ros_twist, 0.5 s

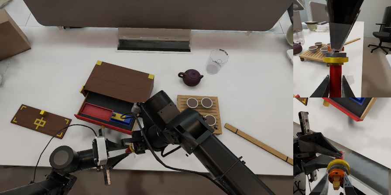R 267 25 188, -6 49 -87, 23 -84 -49, 22. L 261 58 140, 27 -96 -4, -96 -27 0, 16. Camera 154 -3 750, 44 2 -90, 5 -100 0

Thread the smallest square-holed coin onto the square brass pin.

right_twist: {linear: {x: 0.000, y: 0.000, z: 0.000}, angular: {x: -0.01, y: 0.01, z: 0.00}}
right_gripper: {position: 0.037}
left_twist: {linear: {x: 0.000, y: 0.000, z: 0.000}, angular: {x: 0.00, y: 0.00, z: 0.00}}
left_gripper: {position: 0.000}
